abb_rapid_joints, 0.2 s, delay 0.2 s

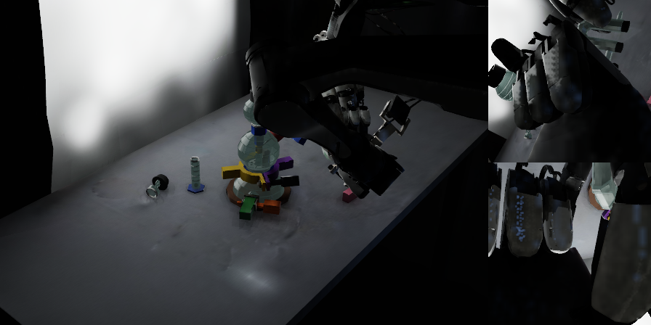R joints -7 -72 69 -10 -75 6, 351 -87 151, -37 75 -55, -50 34 80, 15, tips 44 94 67, 45 52 72, 27 74 5, 40 74 -9, 51 73 -27. L joints 62 -63 28 151 55 104, 324 45 264, 89 10 45, 40 -65 -65, 30, tips 36 -101 69, 35 -45 71, 12 -75 5, 24 -76 -10, 38 -77 -26. Camera -248 942 737, 56 -66 -51, -76 -65 0
T_ROB_R: MoveAbsJ [-7.3,-72.2,69.0,-9.7,-75.3,5.7], vmax, fine, tool0;
T_ROB_R: g_MoveTo 14.9;
T_ROB_R: Set_thumb [43.6,93.9,66.8];
T_ROB_R: Set_index [45.4,52.2,71.6];
T_ROB_R: Set_middle [26.9,74.4,4.5];
T_ROB_R: Set_ring [40.3,74.3,-8.8];
T_ROB_R: Set_little [51.3,72.9,-27.1];
T_ROB_L: MoveAbsJ [61.9,-63.3,27.8,150.9,55.1,104.0], vmax, fine, tool0;
T_ROB_L: g_MoveTo 29.7;
T_ROB_L: Set_thumb [35.5,-100.7,69.1];
T_ROB_L: Set_index [35.0,-44.9,70.9];
T_ROB_L: Set_middle [12.3,-74.6,4.9];
T_ROB_L: Set_ring [24.2,-76.4,-9.7];
T_ROB_L: Set_little [38.0,-77.5,-25.8];

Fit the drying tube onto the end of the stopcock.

T_ROB_R: MoveAbsJ [-6.4,-72.4,68.2,-5.6,-77.8,3.1], vmax, fine, tool0;
T_ROB_R: g_MoveTo 0.0;
T_ROB_R: Set_ring [40.3,74.3,-8.9];
T_ROB_L: MoveAbsJ [62.9,-63.4,28.6,152.2,55.8,103.9], vmax, fine, tool0;
T_ROB_L: g_MoveTo 27.9;
T_ROB_L: Set_thumb [35.5,-100.6,69.1];
T_ROB_L: Set_index [35.0,-45.1,70.8];
T_ROB_L: Set_little [37.9,-77.4,-25.9];
